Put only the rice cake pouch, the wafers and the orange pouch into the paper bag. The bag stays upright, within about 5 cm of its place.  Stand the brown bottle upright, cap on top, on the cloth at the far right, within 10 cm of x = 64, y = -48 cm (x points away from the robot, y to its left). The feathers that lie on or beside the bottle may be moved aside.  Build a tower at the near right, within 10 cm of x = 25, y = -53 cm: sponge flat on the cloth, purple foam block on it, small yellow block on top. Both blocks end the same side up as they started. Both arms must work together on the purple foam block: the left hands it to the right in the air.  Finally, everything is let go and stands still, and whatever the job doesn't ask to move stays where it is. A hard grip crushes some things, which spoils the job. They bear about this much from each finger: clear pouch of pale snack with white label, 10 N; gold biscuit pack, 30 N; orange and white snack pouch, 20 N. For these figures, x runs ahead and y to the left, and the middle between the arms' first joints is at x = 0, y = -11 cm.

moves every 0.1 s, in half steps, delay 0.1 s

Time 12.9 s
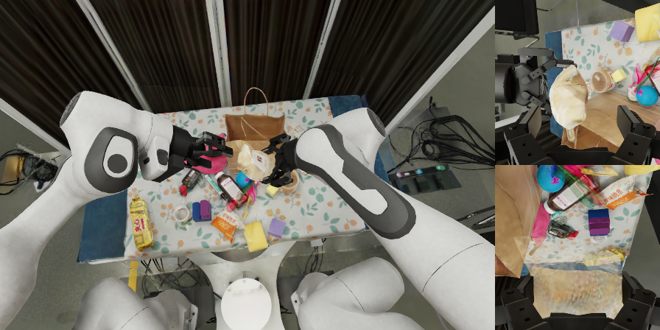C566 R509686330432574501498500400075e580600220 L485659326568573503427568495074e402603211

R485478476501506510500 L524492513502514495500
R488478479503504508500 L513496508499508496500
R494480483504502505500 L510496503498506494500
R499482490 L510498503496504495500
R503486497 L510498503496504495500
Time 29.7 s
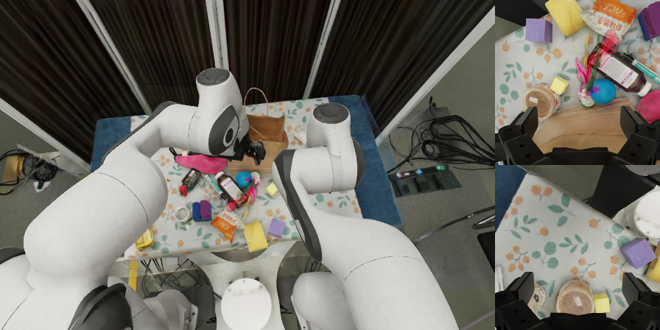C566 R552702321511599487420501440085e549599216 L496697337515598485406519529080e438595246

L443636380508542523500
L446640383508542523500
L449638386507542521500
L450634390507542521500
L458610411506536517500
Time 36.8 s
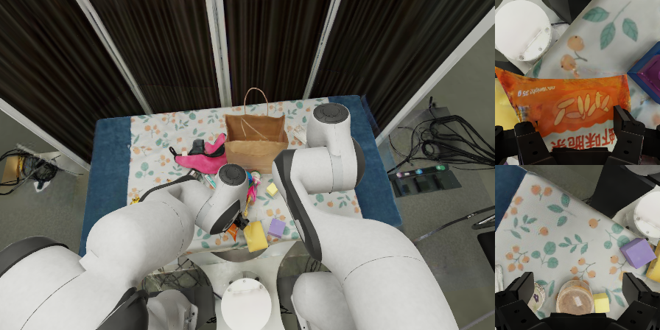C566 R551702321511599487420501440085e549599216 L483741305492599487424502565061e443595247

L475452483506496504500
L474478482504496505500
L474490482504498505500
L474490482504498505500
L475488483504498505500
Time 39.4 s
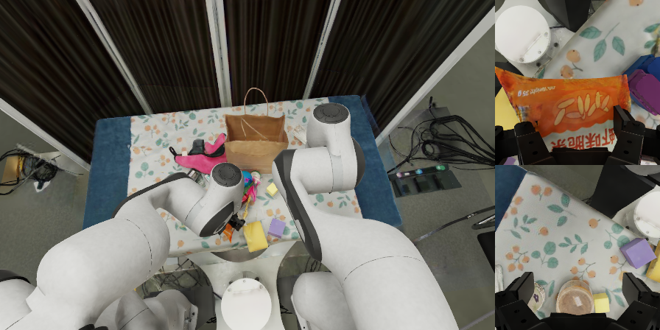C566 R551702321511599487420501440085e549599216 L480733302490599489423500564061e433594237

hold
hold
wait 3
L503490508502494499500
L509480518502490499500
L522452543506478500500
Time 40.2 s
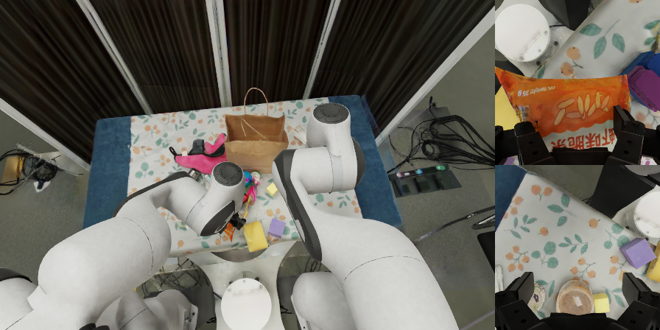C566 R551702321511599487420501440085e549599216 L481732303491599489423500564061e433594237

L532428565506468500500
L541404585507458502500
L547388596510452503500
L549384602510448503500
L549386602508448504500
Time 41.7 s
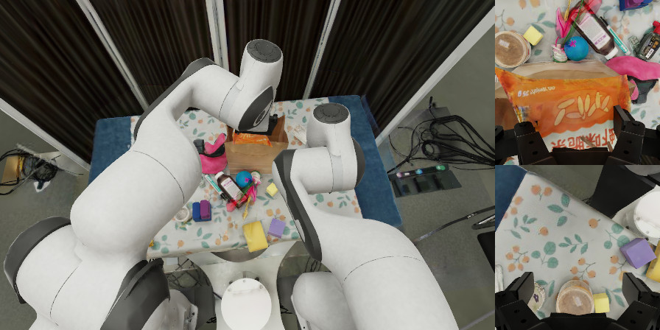C566 R551702321511599487420501440085e549599216 L502685361490599503401490505061e449599256

L516468552495488498500
L512478523494492496500
L505482502494494494500
L502480493493494492500
L500480489495494491500
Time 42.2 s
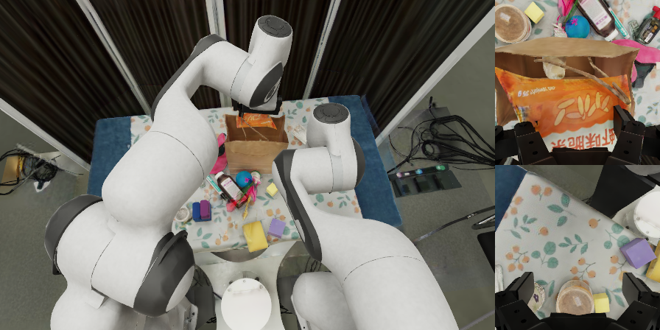C566 R551702321511599487420501440085e549599216 L504682372488599503401488502061e455604265

L500480489495494491500
L500482489495496493500
L500486489496498495500
L500490489
L501494491
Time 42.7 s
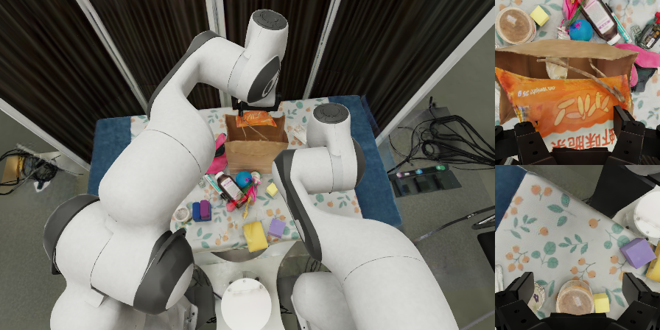C566 R551702321511599487420501440085e549599216 L504680371491600500400491499061e454604266

L499498492
L498500494
L498502494
L497504497
L497504497
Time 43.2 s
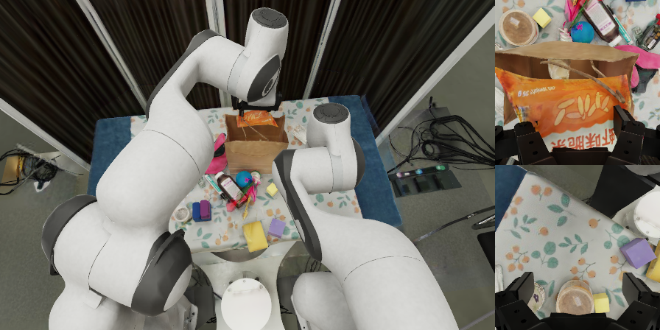C566 R551702321511599487420501440085e549599216 L505679371491600500400491500061e454604265

L497504497
L497504497
hold
hold
hold
hold
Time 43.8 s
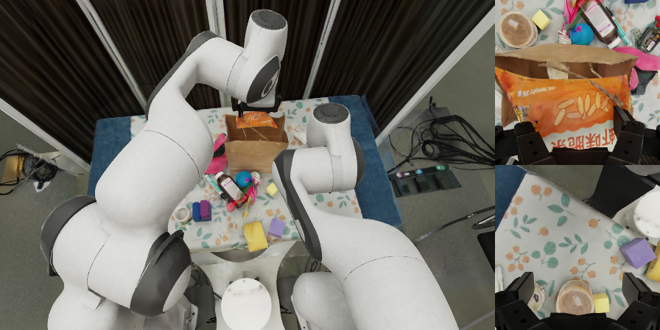C566 R551702321511599487420501440085e549599216 L504680370491600499400491500061e454604265

hold
L501500504
hold
hold
hold
hold
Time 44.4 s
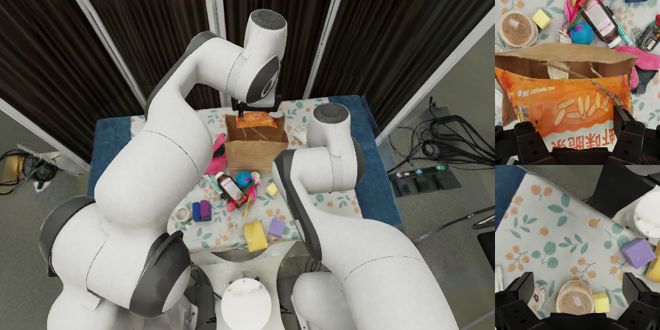C566 R551702321511599487420501440085e549599216 L504680370491600500400491500061e454603265

L509516501501500496500
L517532500501500491500
L527568499500502487500
L533596497498502484500
L528622496497500486500
L523638500497500491500
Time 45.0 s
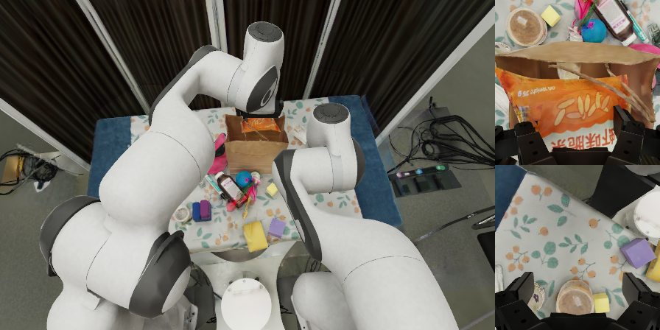C566 R551702321511599487420501440085e549599216 L508688370498600501400498501061e454604265

L518648504
L517650507
L516650509499500496500
L516646509
L512630511
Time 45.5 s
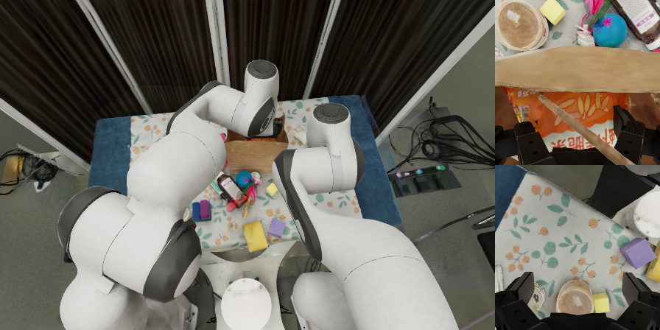C566 R551702321511599487420501440085e549599216 L510714369501600501400501501061e457607270

L510616511499500496500
L510592511
L508576512
L508556512
L510542511
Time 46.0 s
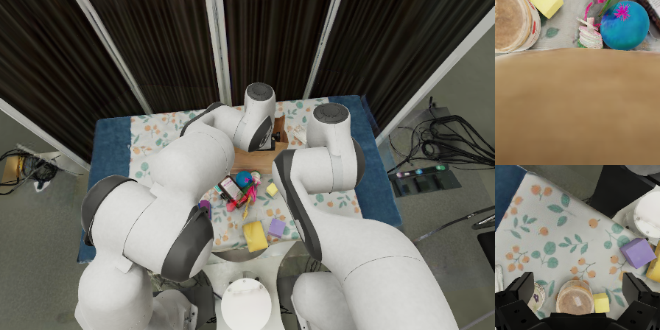C566 R551702321511599487420501440085e549599216 L511733369502600501400502501061e460612276

L510528509
L510520509
L510516509
L510516509
L510516509
L510516509
L510516509
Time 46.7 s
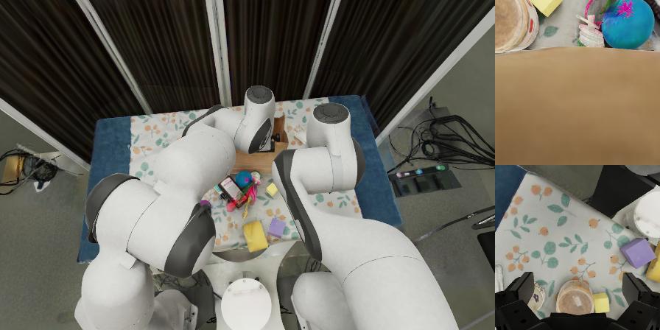C566 R551702321511599487420501440085e549599216 L511735369503600501400503501061e461614277

L510516509
L510514509
L507514508
L506512506
L506512504
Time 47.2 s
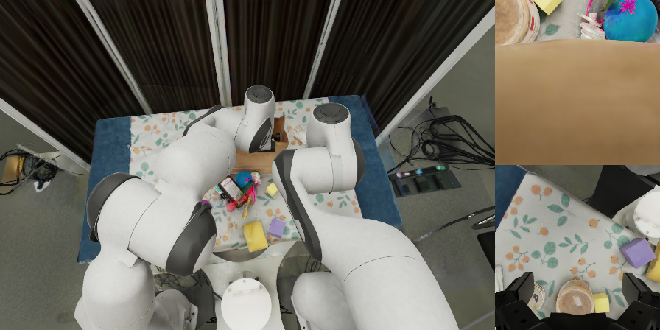C566 R551702321511599487420501440085e549599216 L511735369503600501400503501061e461614278

L506512504
L505512502
L505510502
L505510502
L499510503
L494510502499500503500
L480510503499500509500
L467508503498500513500
L452506502498500520500
L439504502499500526500
L433502503499500534500
L431496503501498540500
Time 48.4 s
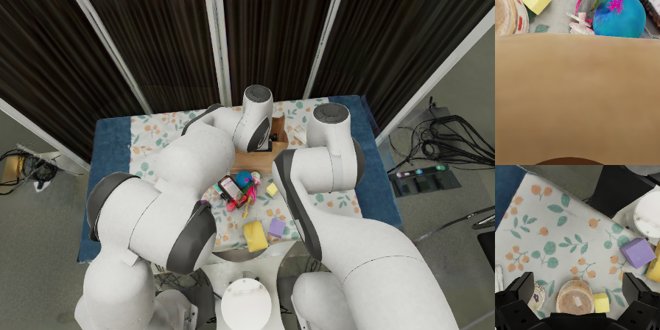C566 R551702321511599487420501440085e549599216 L507736370499600499400499502061e461614278

L441494502501498540500
L450494503502498535500
L466494506503496527500
L475492509505496521500
L478492510504496518500
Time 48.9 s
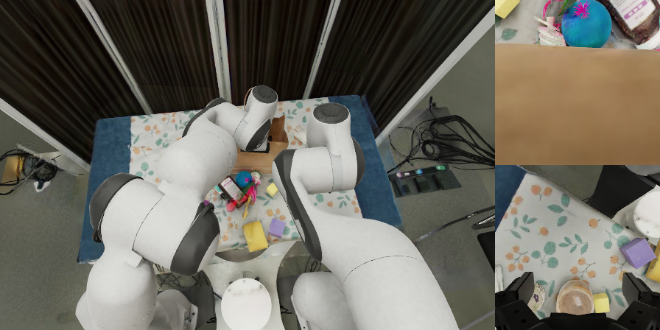C566 R551702321511599487420501440085e549599216 L501737369486599498401486503061e462615278

L480492509505496515500
L480492509505496515500
L480492509505496515500
L484492508504496511512
L492494507503498508512
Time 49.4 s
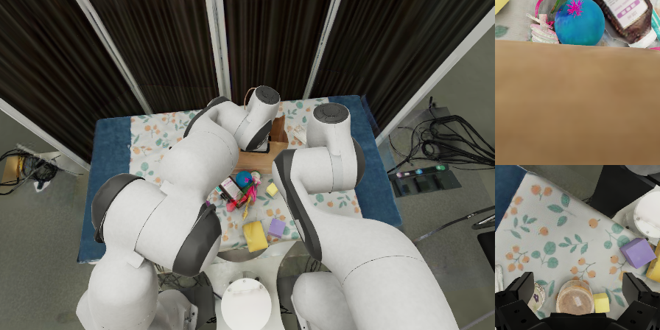C566 R551702321511599487420501440085e549599216 L499736369482598499402482502061e463615278

L496494506501500504511
L499496503
L501496502
hold
hold
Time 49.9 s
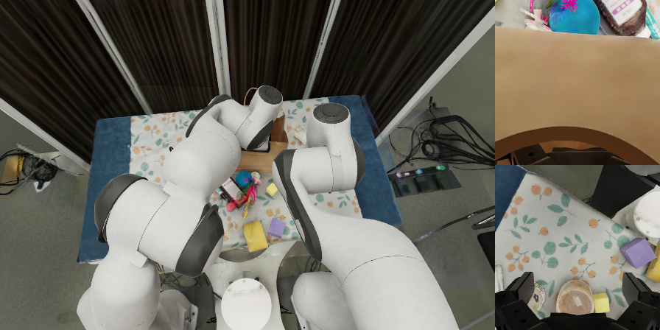C566 R551702321511599487420501440085e549599216 L498736370479598500402479501073e464615278

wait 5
L501482497
L503464497499500498500
L510416499500500494500
L516374497499500492500
L521334493500500487500
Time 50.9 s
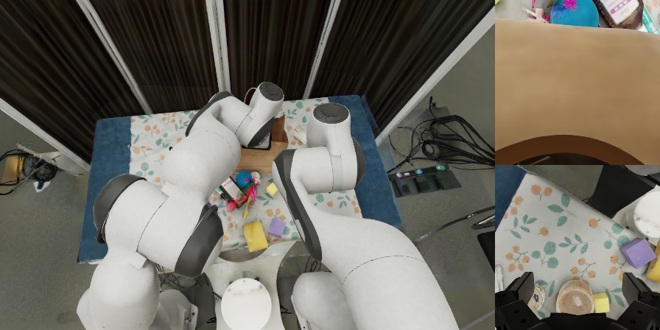C566 R551702321511599487420501440085e549599216 L499732371479598500402479501073e463614276

L525312487499502485500
R486510496498504501500 L527308482498502482500
R472520493497506499500 L527314482497504480500
R432544482495516498500 L493358469495502480500
R398568470492524496500 L459400457495500480500
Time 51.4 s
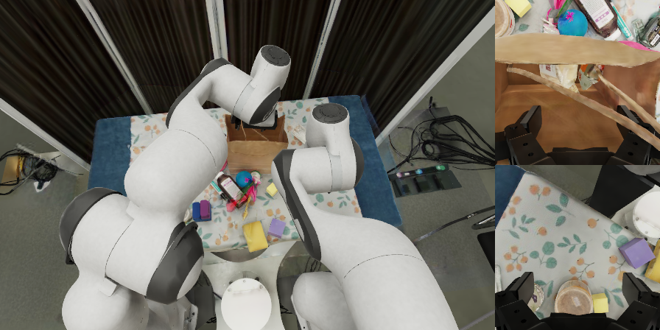C566 R550703321510598486419500441085e549599218 L501698372483598502402483499073e456606268

R368590464492528494500 L411452436494496483500
R356604458492530494500 L376488419494494483500
R351610457492532494500 L354510399494494483500
R353610457492534494500 L345518392496494482500
R356608458492534494500 L349526386498494484500
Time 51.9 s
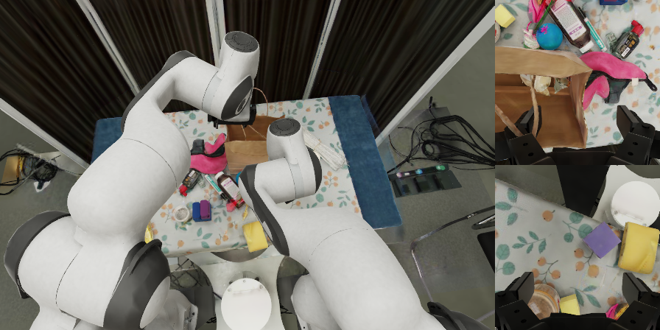C566 R527717314510597478411499455085e547596228 L483689365486599500401486493073e446599258

R354606460490534495500 L355530384500494483500
R374586468492528496500 L363542383503494484500
R394570476493524498500 L367550384504496486500
R432544488496516501500 L372564384506496487500
R463524496498512501500 L374572385507496489500
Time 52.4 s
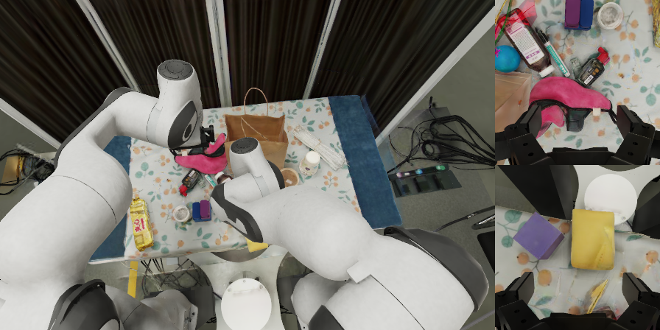C566 R505733307510595471405500470085e545595247 L454695349491600497401491485073e432594241

R484510502502508499500 L380580383507496491500
R492504503504506499500 L383586385507496491500
R497502503506504498500 L387586385507496491500
R498502501506504498500 L390588386507496489500
L390586388509496488500
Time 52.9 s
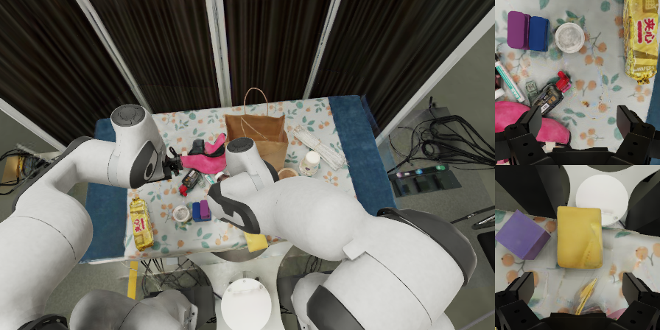C566 R502735307508595469404499473085e545595253 L429711332494600496403493478073e425594228

L391586390509494490500
R503502497 L394584393509494490500
R505502496 L399582394509494490500
R508502497 L422566413509498490500
R508502499 L444552433508500493500
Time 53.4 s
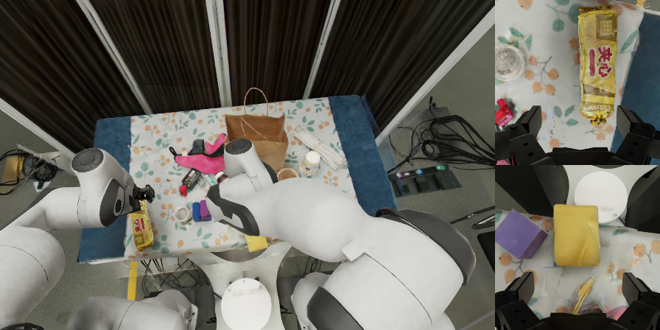C566 R501735307508595470403500474085e544595252 L405727314497600496404496471073e421595222

R507500502 L477530459509502495500
R505498502 L498516482508504497500
R504496501 L510508492506504498500
R503496501 L513504495506506498500
R503496501 L513504495506506498500
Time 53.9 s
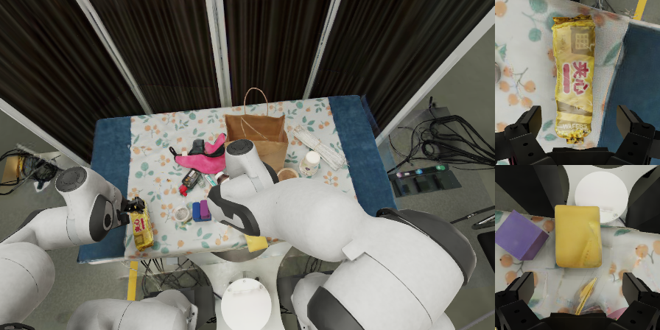C566 R501736307508595470403500475085e545595252 L399731308499600498405498469073e421595220

R503496501 L513504495506506498500
R503496501 L513504493506504498500
R503496501 L509502495
R503496501 L505498496
L501494497
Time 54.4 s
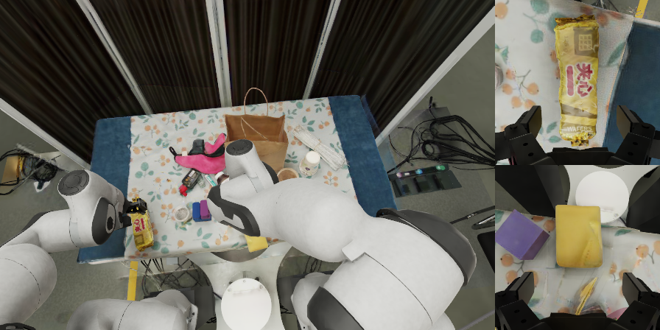C566 R501736307508595470403500474085e545595252 L401733307499600499404499471073e421595220

L499492498
L500494500
L500496500
hold
hold
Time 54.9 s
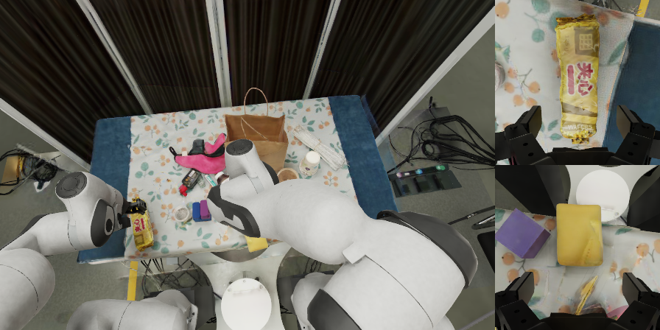C566 R502735307508595471403500474085e545595252 L401732307500600501404500471073e421595218

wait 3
R499516492498498501500 L498516501489498498500
R500532483498496501500 L498530505479498495500
R501562474 L498562511467496491500
R499588468500494500500 L493592522457494488500
R496606465 L488620521463494492500
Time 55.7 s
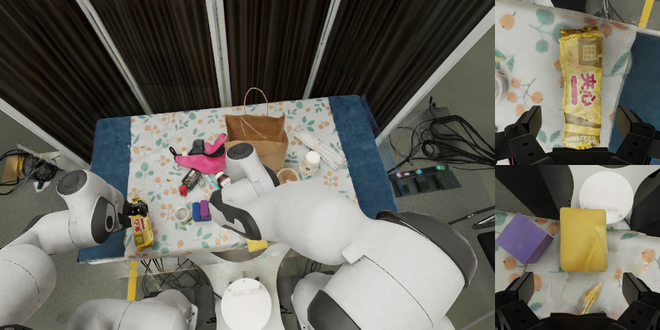C566 R504738305510595472404502472085e544595253 L403734305505600494404503471073e421595223

R488614462495500504500 L479636514471496502500
R482602466494504506500 L474628509482498509500
R478586474492506507500 L473610503489500510500
R477566483492506507500 L479576507494500508500
R480550490493506505500 L486552514498498505500
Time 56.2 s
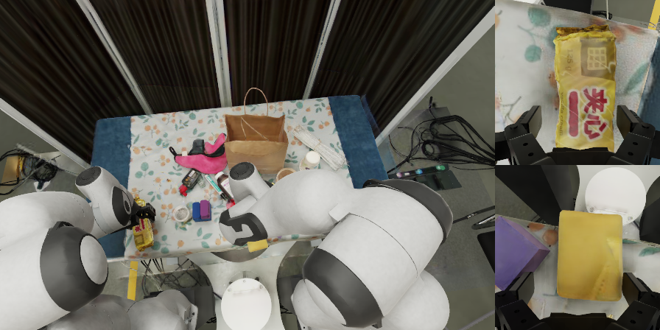C566 R506753299512596473405503469085e544597265 L403753303509598481405502470073e426597253

R480534497495506504500 L488530519
R478526499497506503500e493516541 L488518521
R477520502498506505500 L486514520
R477518502498506505500 L486514520
R477516502498506505500 L485514518
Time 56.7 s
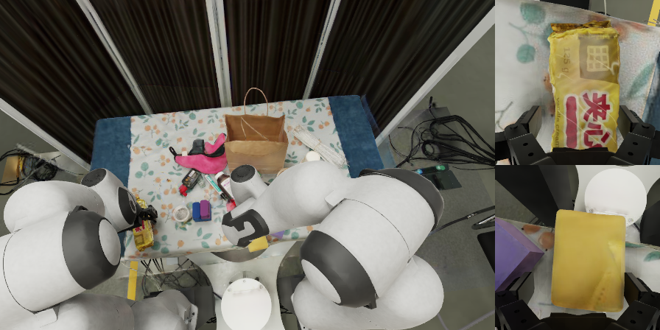C566 R506756298512595472405503469085e544599270 L403756303508598480405502470073e428599260

R477516502498506505500 L485514518
R479516501495506504463 L486514515499498504476
R482514498495506504463 L489514510498498505476
R487510498494504502464 L493510505497500503477
R491506499496502501480 L499506503499500503492
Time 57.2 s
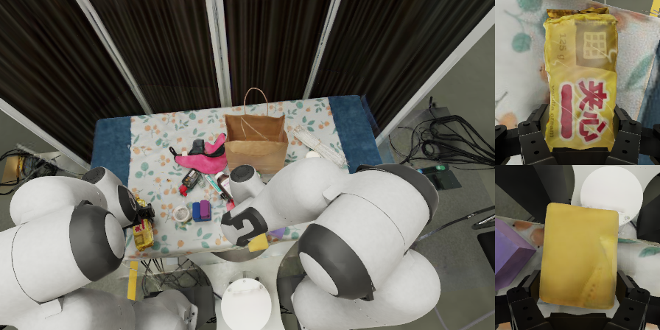C566 R504757299510595471404501470063e543600272 L401757305507598481405501469053e429600262

R496502499498502501492
R497500499501500502491
R497500499501500502491
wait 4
R497496499
R497492499
R497492499
R497492499
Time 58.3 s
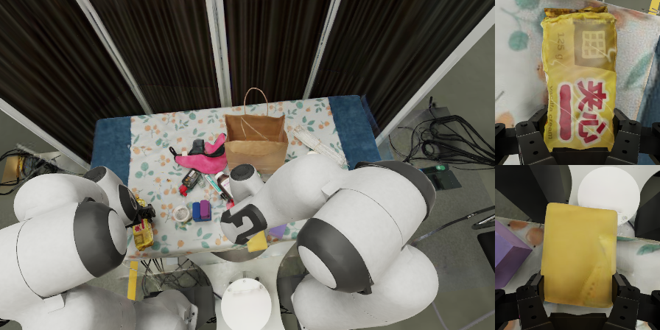C566 R504758299509595470404501472057e543600274 L401758305507598480405500469049e429600264

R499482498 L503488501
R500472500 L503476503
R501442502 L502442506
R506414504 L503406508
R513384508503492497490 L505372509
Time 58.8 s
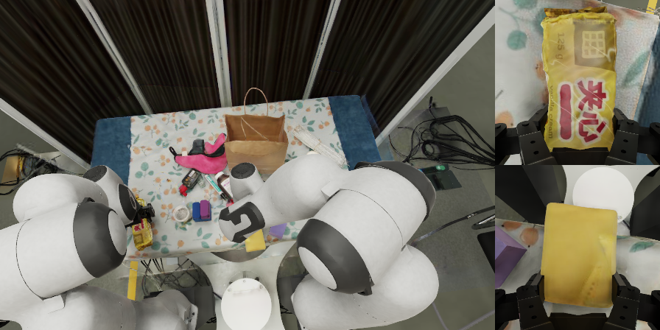C566 R502757299507595468403498474057e543600272 L400757306505598479405498470049e428600261

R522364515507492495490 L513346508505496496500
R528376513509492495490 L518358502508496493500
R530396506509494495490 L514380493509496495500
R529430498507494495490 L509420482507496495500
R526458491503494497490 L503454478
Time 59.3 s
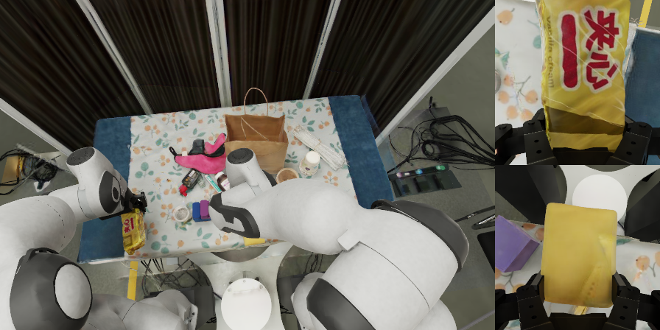C566 R501740302507595469404499474057e544595255 L401737310506598479404500470049e423595242

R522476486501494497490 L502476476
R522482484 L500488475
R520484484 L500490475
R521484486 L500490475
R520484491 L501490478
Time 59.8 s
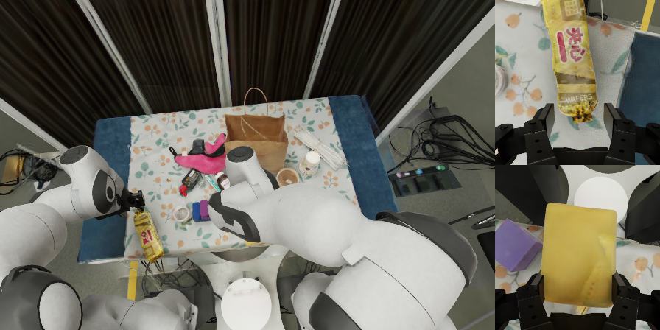C566 R502738302508595468404499473057e545595251 L401734310507598480405501469049e422594237

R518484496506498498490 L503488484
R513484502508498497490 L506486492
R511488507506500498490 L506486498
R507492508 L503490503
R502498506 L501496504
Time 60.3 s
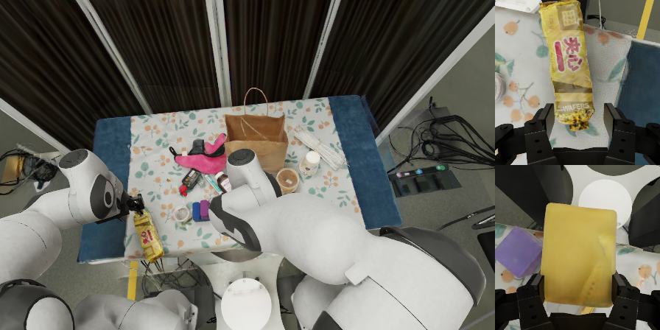C566 R504736300510595470404500471057e545594246 L401733307507598480405500469049e420594233

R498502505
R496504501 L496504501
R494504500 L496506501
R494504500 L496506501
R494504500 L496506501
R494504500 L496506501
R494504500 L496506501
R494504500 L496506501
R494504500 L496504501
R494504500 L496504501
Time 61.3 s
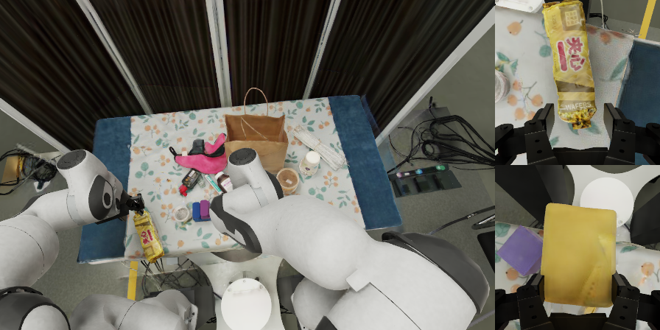C566 R505735301510595471404501471056e545594245 L401733307507598481405501469049e420595231

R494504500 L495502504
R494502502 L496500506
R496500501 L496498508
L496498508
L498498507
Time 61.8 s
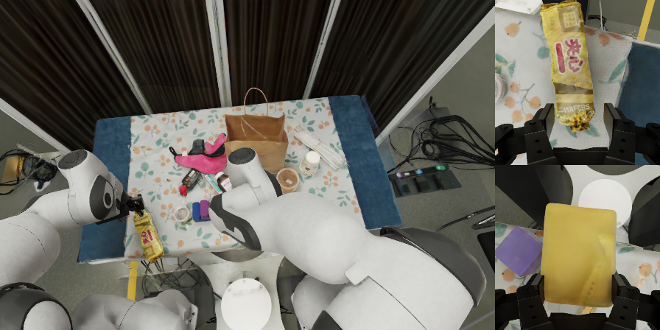C566 R504736300509595470404500471056e545594246 L401733307507598480405501469049e420594232

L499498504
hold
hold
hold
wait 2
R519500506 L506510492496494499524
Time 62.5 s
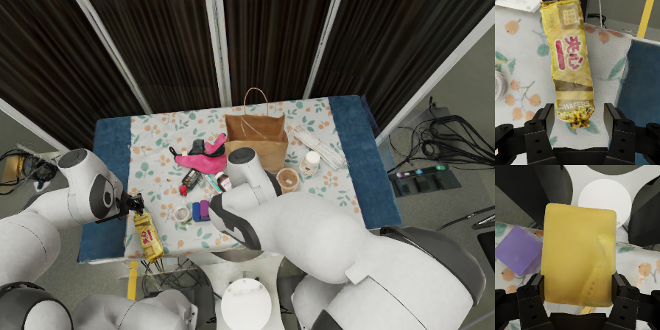C566 R504736301509595470404500471056e545594246 L401733308507598480405500469049e420594233

R533502509502502499490 L513522483490490497524
R579504521502504499490 L526548461480478492523
R621508529502506499490 L543570442474470488511
R658510537504508499490 L547596436477474489500
R681508544506506498490 L544614440482482491500
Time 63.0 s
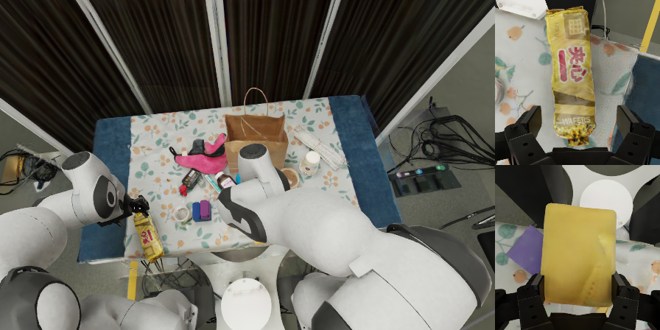C566 R512737303506594467403498475056e546594248 L403738303511596474408500461073e422595239

R687506548509506495490 L535608456490490495500
R685506549509506495490 L527596463495496498500
R679506551509506495490 L518570474
R674510553507504495490 L516548484
R669516557507504495490 L516524492
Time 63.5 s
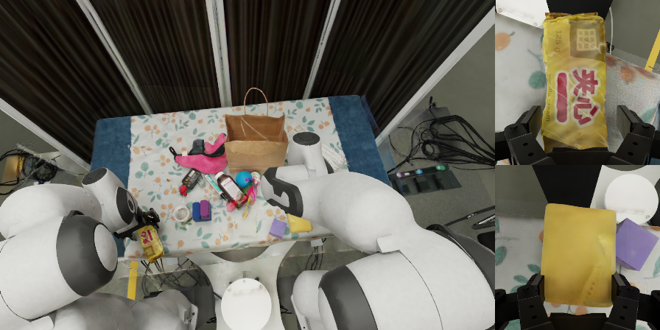C566 R544738313504595468402498482056e551594251 L407756295513594468411497455073e428598258

R664522561503504497490 L516508498504500494500
R658528569501506497490 L515500501504500494500
R656534574499506498490 L516496503506498494500
R623556565 L516496503504498494500
R593576552500502500490 L516496503504498494500
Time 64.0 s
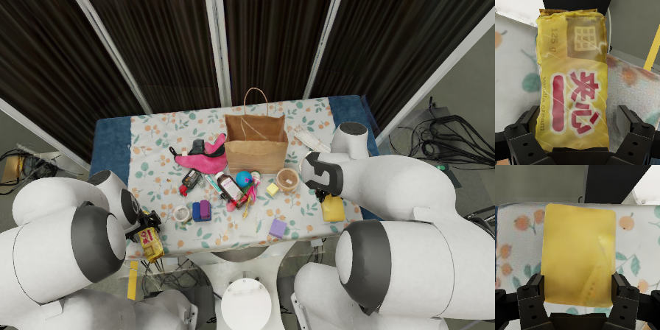C566 R575740322504595470401500489056e559595260 L407758294513594468411497455073e429599262

R551590535 L513496502504500494476
R521596522 L511496500502500495476
R507578514499494498490 L508496497503500497477
R505558513 L505496496501500497491
R505532513501496496490 L505496496
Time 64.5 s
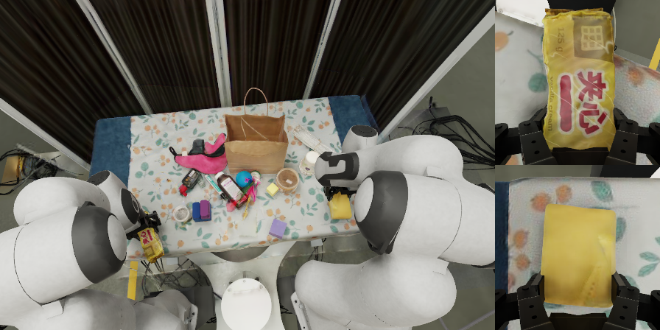C566 R583754326501595469401498490056e568600275 L408758295515594469410499455049e429599262

R509514514502498495490 L504496499
R509504514504498492490 L504484499
R509502514504498492490 L504472499
R508502512504498494490 L503438503
R508502510504498494490 L499406504
